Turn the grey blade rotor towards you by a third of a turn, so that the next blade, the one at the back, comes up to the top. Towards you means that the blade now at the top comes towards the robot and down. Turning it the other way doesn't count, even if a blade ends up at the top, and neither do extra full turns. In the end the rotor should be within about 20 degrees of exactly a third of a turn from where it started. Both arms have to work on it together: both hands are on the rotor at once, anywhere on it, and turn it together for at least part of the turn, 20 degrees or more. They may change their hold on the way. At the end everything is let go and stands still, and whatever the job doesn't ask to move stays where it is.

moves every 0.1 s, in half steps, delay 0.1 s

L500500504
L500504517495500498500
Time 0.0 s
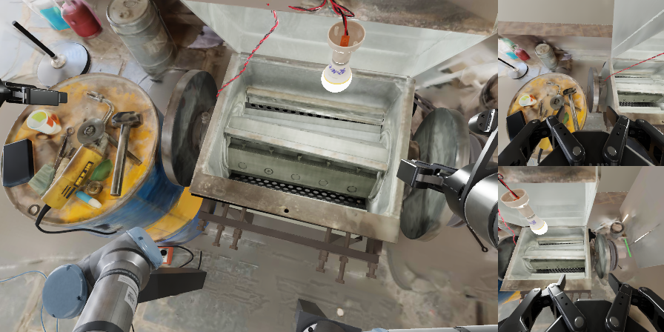C569 R564618283514586549596500473087 L385620333513587547597498476087

L499510537488500496500
L500520562479500495500
L504534590470500494500
L513552619462502495500
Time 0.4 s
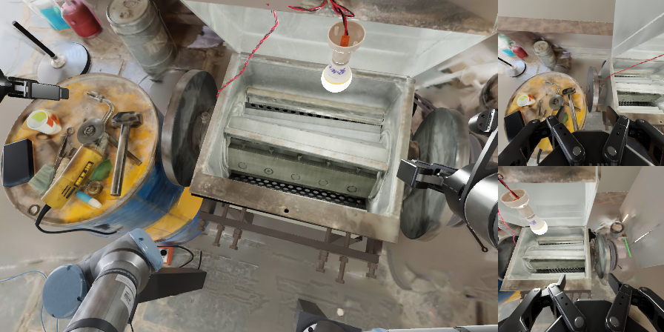C569 R564618283514586549596500473087 L385622337514589543597496476087

L524576645456502497500
L543602666451502499500
L565634681448502504500
L590664688446504510500
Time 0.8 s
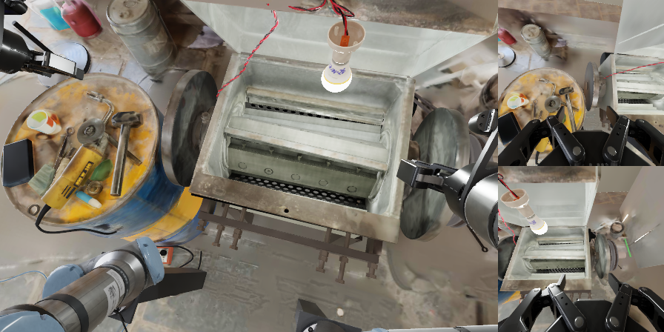C569 R564618283514586549596500473087 L387629353516595526597490476087

L578636646459504509500
L596656641460504513500
L614676633461504517500
L594644602469504514500
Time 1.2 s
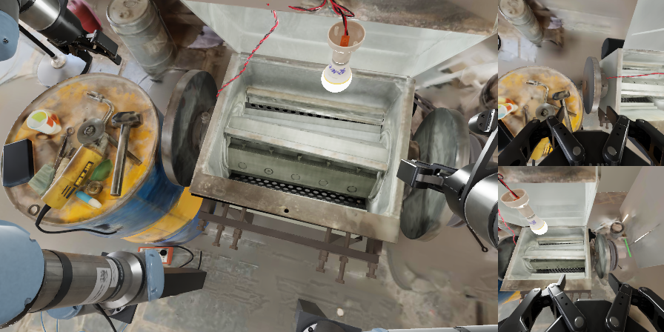C569 R564618283514586549596500473087 L397647373513599507597489477087

L609666598468504518500
L621678589469506520500
L630692579470506522500
L630692569472506523500
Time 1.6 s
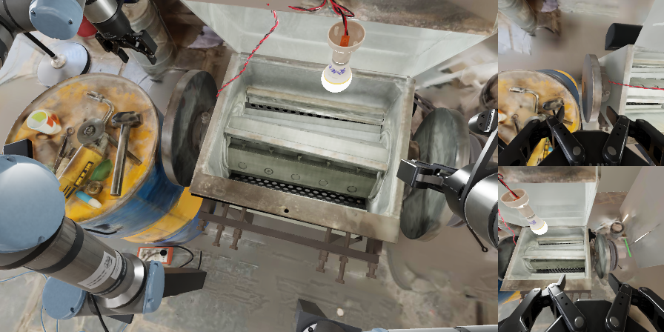C569 R564618283514586549596500473087 L410667385506600493597492477087

L617672550478506521500
L590634535485504516500
L561590520490504512500
L536552510494502507500
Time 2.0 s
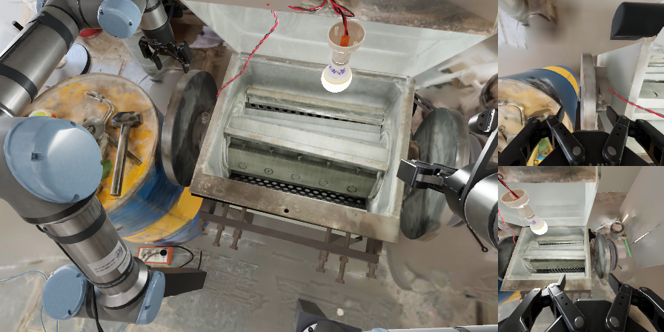C569 R564618283514586549596500473087 L424687392497599483597498475087

L519528506
L510514503
L504506500
hold
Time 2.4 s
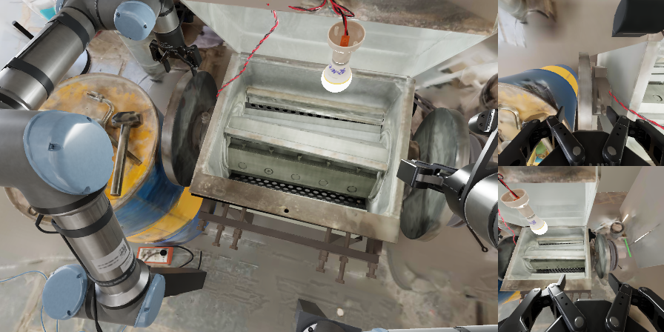C569 R564618283514586549596500473087 L427692393495598481597500474087

hold
R503504507
R511514528
R523532562498500501500
R543558597496500500500
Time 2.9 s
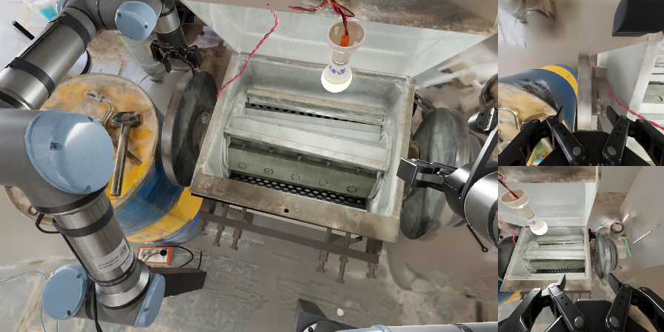C569 R565619284514586549596500473087 L427692393495598481597500474087

R568588630
R598622653494498500500
R628656664494498500500
R609630626
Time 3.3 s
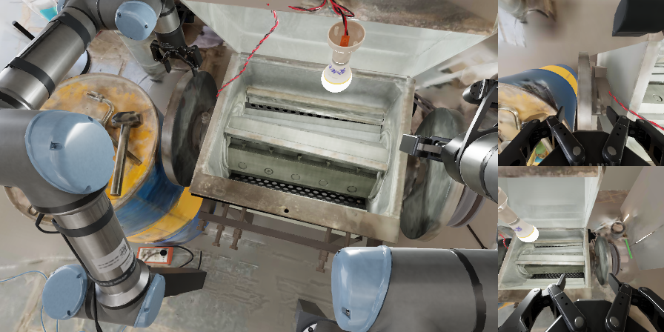C569 R572628299514587547596499473087 L427692393495598481597500474087

R630656618
R649678602
R622646576
R642670564498500501500
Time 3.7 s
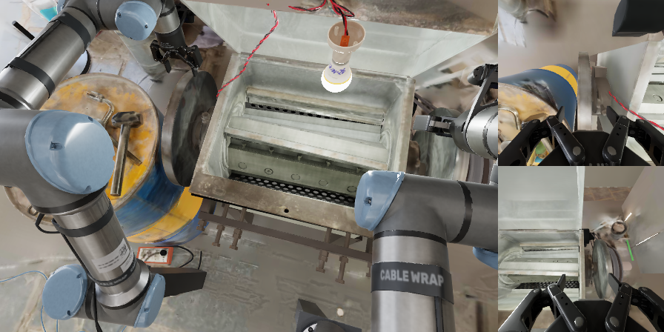C569 R587646314513588545596499473087 L427692393495598481597500474087

R652684548
R662700533
R627660519
R617654505501498502500
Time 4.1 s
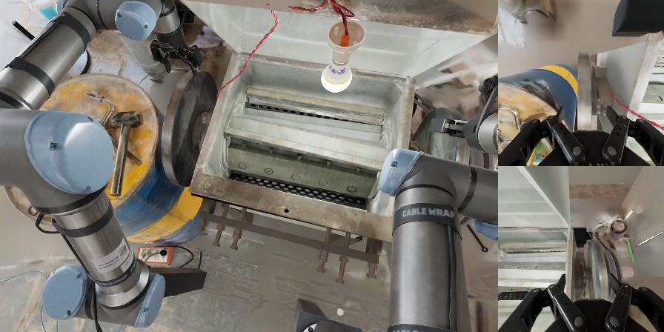C569 R604668321513588545596499473087 L427692393495598481597500474087

R599632495
R580608491
R555576492
R534546494
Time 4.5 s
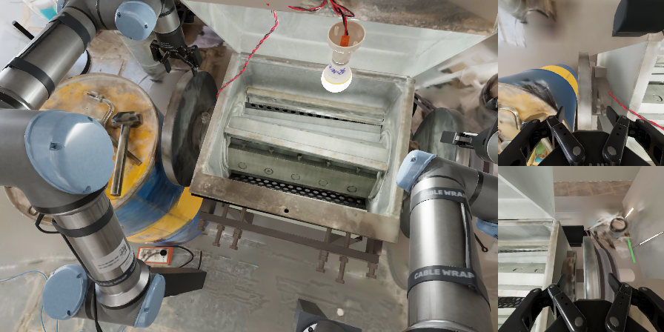C569 R617684321512588545597500474087 L427692393495598481597500474087

R518524497
R510512498
R504506500
hold
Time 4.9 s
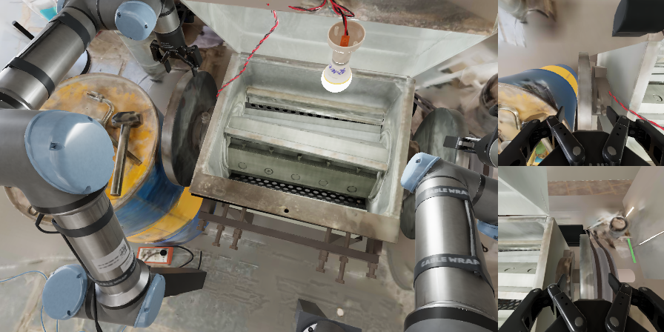C569 R620688321512588545597500474087 L427692393495598481597500474087

hold
hold
hold
hold
R502508506496500501480 L501512502498500501480
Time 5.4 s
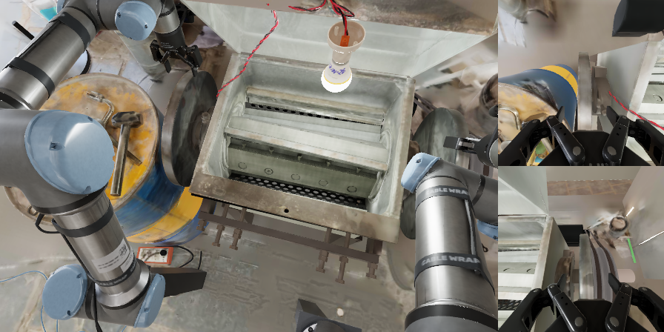C569 R620689321512588545597500474087 L427692393495598481597500474087

R504518511493500503480 L501524504494500502480
R504530516490500502480 L502536506491500504480
R505536519486500503490 L503544507487500505490
R504540522486500503492 L503548507487500505492
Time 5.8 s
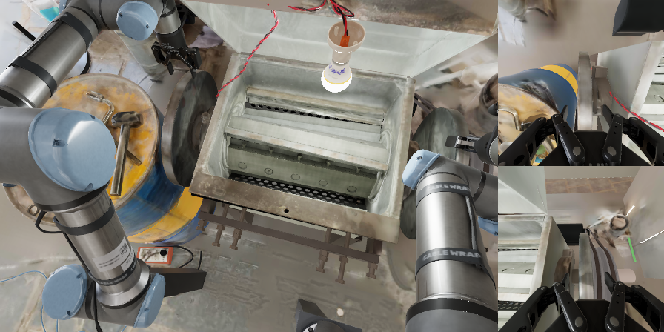C569 R620690322511589543597500474071 L427694394495598479597500474071

R505542524484500504500 L505548507484500504500
R504538522486500503500 L505544507486500503500
R505536524484500504492 L506542511484500504492
R506534528482500504492 L505542513482500504492
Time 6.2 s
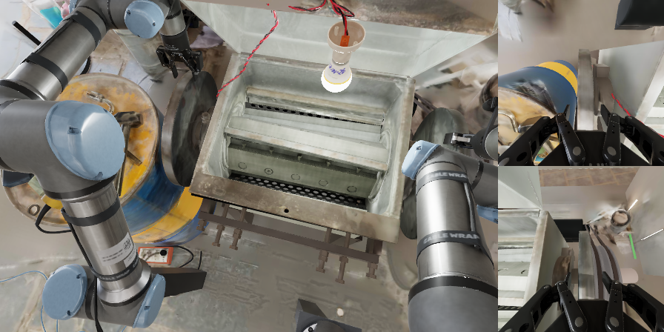C569 R621695325510592538597500474067 L428700395493596474597500474067

R507534529481500505492 L506544517481500505492
R508534533479500506490 L507544519479500506490
R505526526482500504500 L506536515483500506500
R506522528481500505500 L507532519481500505500
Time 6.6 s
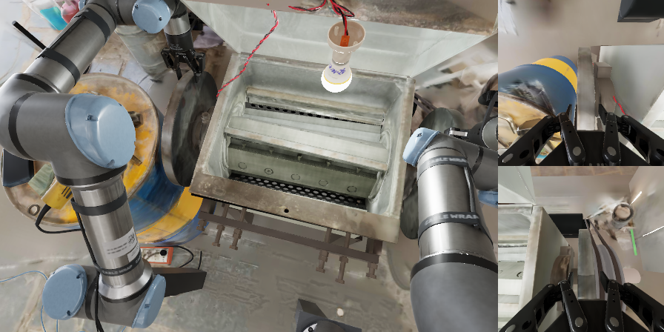C569 R622699329508595530597500474059 L428705397491593466597500474059

R506520532479500506500 L508532521479500506500
R507520536477500507500 L507532525477500507500
R506516534479500506500 L507528525477500507500
R505514530479502506500 L507526523479500506500
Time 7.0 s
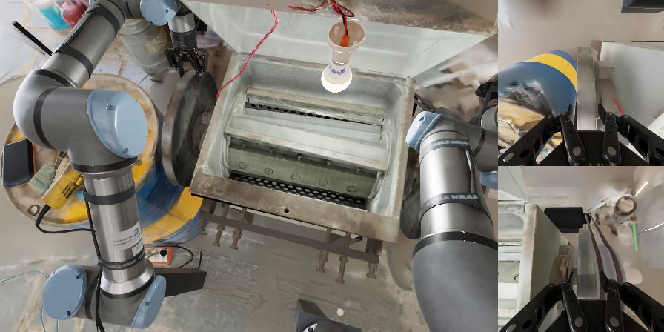C569 R623701332506597523597500474057 L429708399489591459597500474057

R505512526481502505500 L508524521481500505500
R503510520486500503500 L506518515487500505500
R503508514491500504500 L505514509491502504500
R501506508494500502460 L504510505494502502460
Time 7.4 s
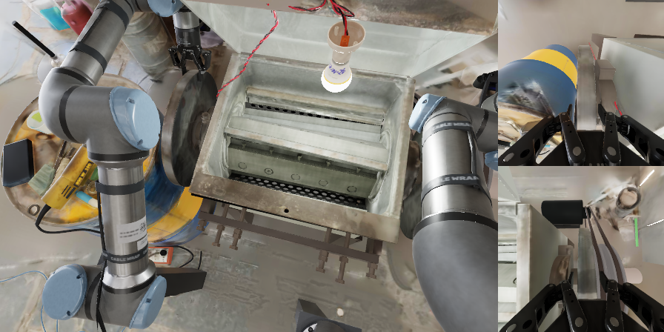C569 R624703335504599515597500474057 L430711402488587452597500475057

R500504504496500501460 L503506501496502501460
R499502503498500501460 L503504501498500501460
L502504499
R498500501498500501460 L502504499498500501460
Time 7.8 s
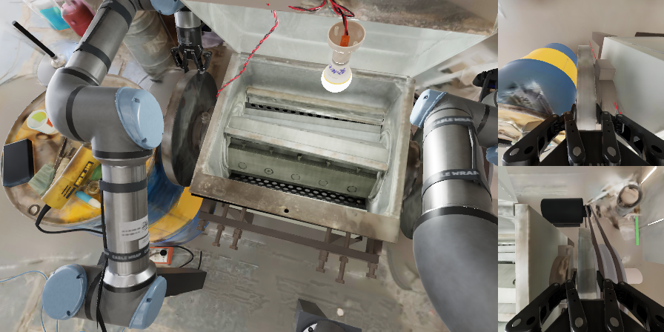C569 R624703336503599514597500474039 L430711402487586451597500474040

R500500500500500500466 L500502500498500501463
R499500498500500500466 L500502500500500500463
R499500498500500500466 L500502500500500500463
hold
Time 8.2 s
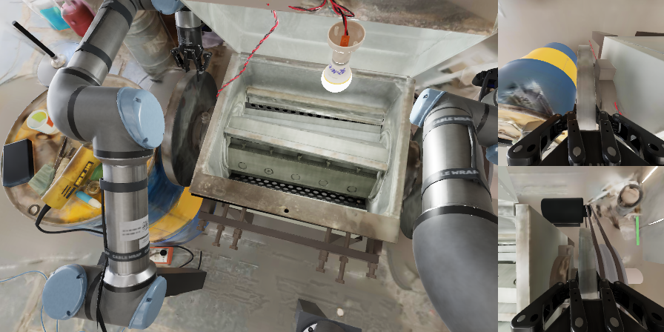C569 R624703336503599513597500474034 L430711402487586450597500474036

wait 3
R500500496 L499500498
R500498494502500499490 L499498496502500499490
R498496490504500499490 L499496492506500498490
R497496486507500497490 L498492488507500497490
R495494481509500496490 L496490484510500498490
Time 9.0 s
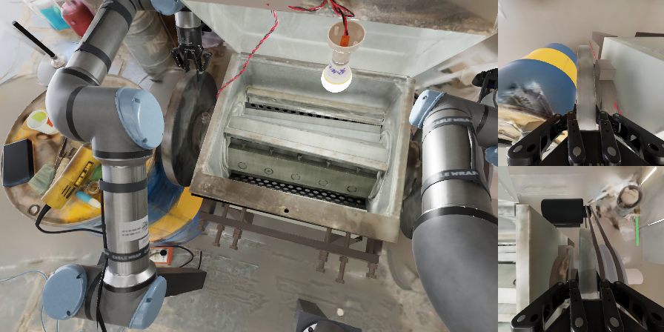C569 R624703336504599514597500474034 L430711402487586451597500474036

R493492477512500498490 L496488482512500498490
R493492475514500497490 L494486479514500497490
R492492473514500497490 L494486479513500495490
R494492472514500497490 L495486476513500495490
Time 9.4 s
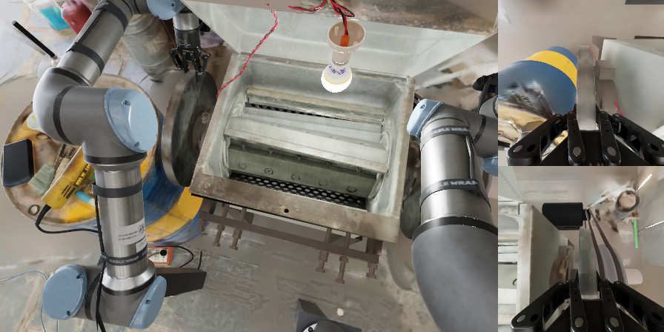C569 R623702334506598520597500474034 L429710400488589456596501474036

R494492472514500497490 L495486476513500495490
R494494472514500497490 L495486476515500494490
R493494471514500497490 L495486476515500494490
R493494471514500497490 L495486476515500494490
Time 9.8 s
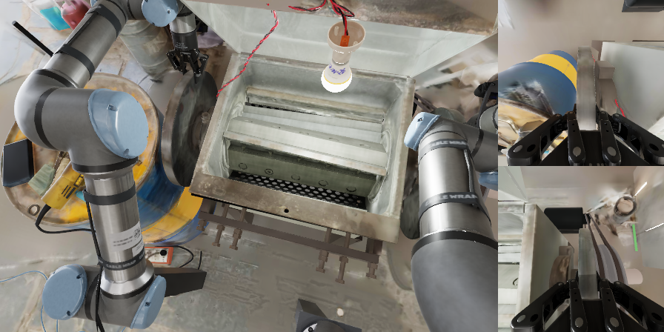C569 R623701331507597525597500474034 L429708398489591461596501474036

R493494471514500497490 L495486474515498494490
R493496471514500497490 L495486474513498495490
R493496471516500496490 L495488474513498495490
R493496471516500496490 L495488474513500495490
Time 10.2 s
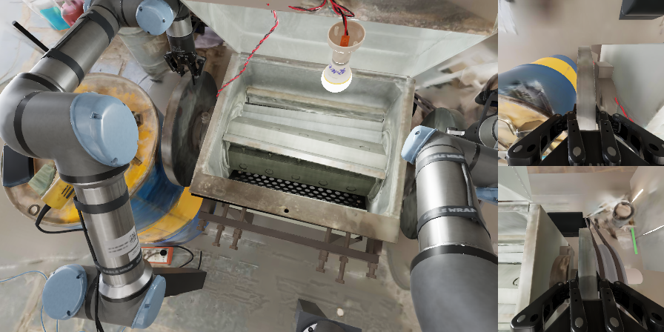C569 R622701328509595531597500474034 L428706396491594467596500474036

R493498471516500496490 L495488474515500494490
R493498471514500497490 L495488474515500494490
R493498471514500497490 L493488475515500494490
R493498471514500497490 L495490474515500494490
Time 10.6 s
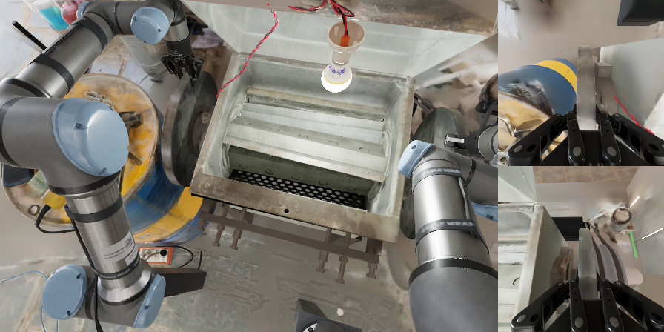C569 R621700325510592537597500474034 L427705393492596473597500474036

R493500471514500497490 L495490474513500495490
R493500471514500497490 L495490474513500495490
R493500471514500497490 L495490474513500495490
R493500471514500497490 L495490474515500494490
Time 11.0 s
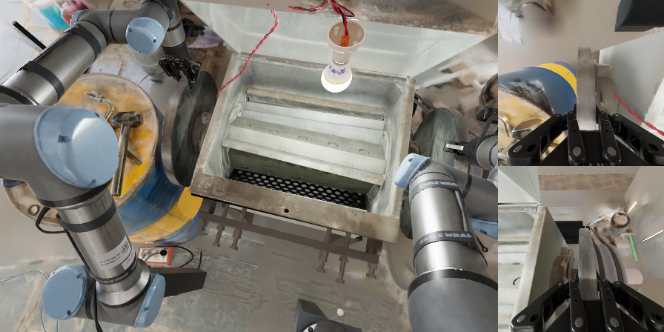C569 R620700322512590543597500474034 L427703391494598479597500474036

R493502469514500497490 L494492472515500494490
R493502469514500497490 L494492472515500494490
R493502469516500496490 L494492472515500494490
R493504471516500496490 L494492472515500494490
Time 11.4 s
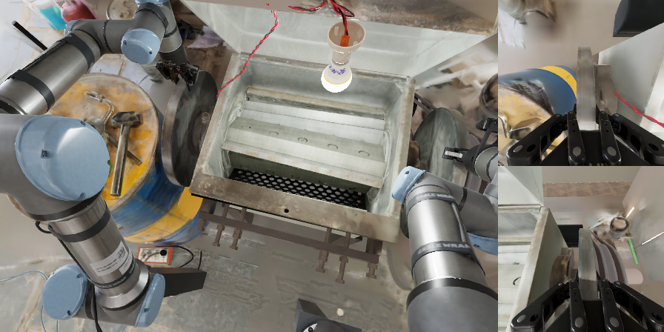C569 R619700319513586549597500474034 L426702388496599485596500474036

R493504471516500496490 L494494472516500496490
R493504471514500497524 L494494472516500496490
R493504471514500497524 L494494472516500496490
R493506471514500497524 L494494472513500495490
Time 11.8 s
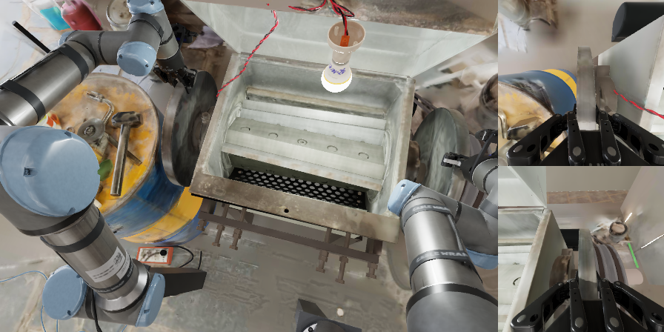C569 R619700317515583554597500474034 L425701385497600492596500474036

R493506469514500497524 L494494472513500495490
R494502479511500496521 L494496472513500495490
R495502487507500497506 L493496469513500495490
R500500504498500501500 L493496469513500495490
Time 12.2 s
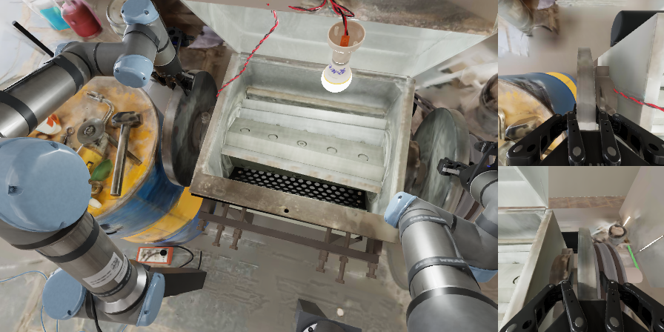C569 R618700313516580558596500474058 L425701383499600498596501474036

R503498520488498502500 L493496471513500495490
R506496528484498504500 L494496472511500496490
R508496538479498506500 L494498472511498496490
R509494541477500507500 L493498471513498495490
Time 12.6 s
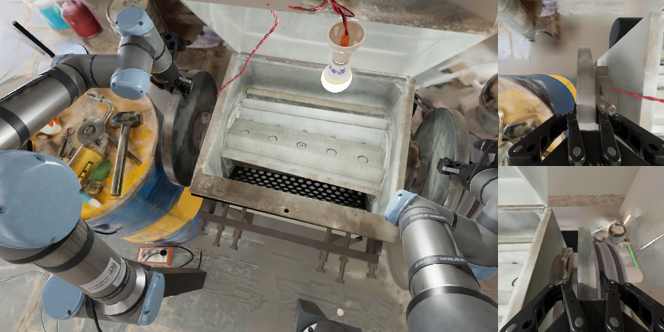C569 R618701314515582556596500474058 L424700380501600504596500474036

R511494545475500507500 L493498469513498495490
R511494547475500507500 L492498467515500494490
R511496547473500508500 L492498467515500494490
R511500547473500508500 L492500467515500494490
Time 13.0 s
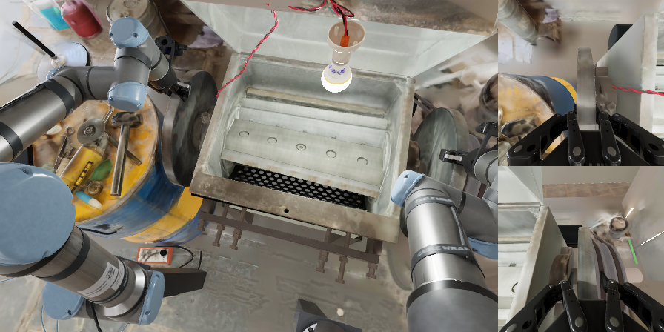C569 R620700319513587547596500474058 L423700377503599510597500474036

R511502545473500508500 L492500467515500494490
R510504543475500507500 L493500469514500497490
R508504540477498507500 L493502469514500497490
R508504538479498506500 L493502471512500498490
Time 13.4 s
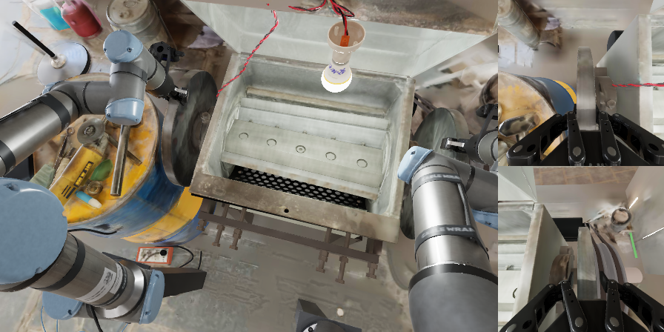C569 R621700324510592537596500473058 L422699374504598517597500474036

R506504534481498505500 L492502473511500496490
R504504528484500504500 L494502479507500497490
R505504526484500504500 L495502481507500497490
R505504524487500505500 L496502482506500498490
